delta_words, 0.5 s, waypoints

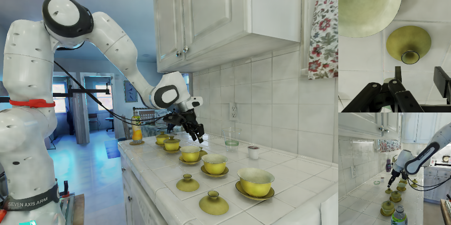R 129 207 782, 34 92 20, -49 0 87, 46. Camera 280, 0 9 100, 100 5 0

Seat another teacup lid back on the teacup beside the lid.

R right 7 down 13 near 2 ccw 1 open 1
